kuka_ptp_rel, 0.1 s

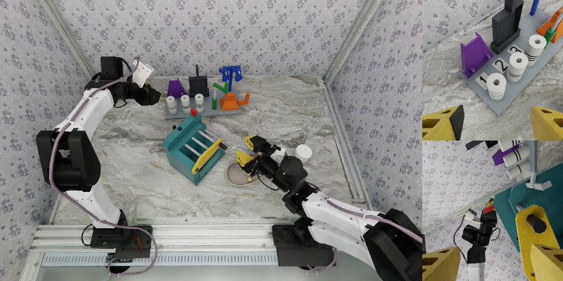R joints 34 58 8 46 -8 116, 255 -105 185, 74 67 -8, -35 28 -89, 56. L joints -2 104 86 -29 29 29, 487 219 203, 59 -49 -65, -65 -76 -1, 53. Camera -112 -3 855, 50 1 -86, 0 -100 -1

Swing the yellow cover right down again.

END
